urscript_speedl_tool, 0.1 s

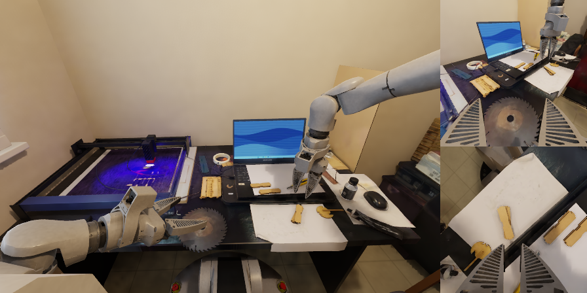R 305 492 508, 0 100 -1, -74 0 67, 32. L -100 440 377, 62 47 63, 71 0 -70, 119. Base. Camera 571, -1 49 87, 100 2 0

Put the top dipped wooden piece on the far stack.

speedl(in_tool([0.096, -0.043, 0.044, -0.01, 0.04, -0.48]), a=5) # right
rq_move(182) # right
speedl(in_tool([0.000, 0.000, 0.000, 0.00, 0.00, 0.00]), a=5) # left
rq_move(3) # left
set_base([0.000, 0.000, 0.00])
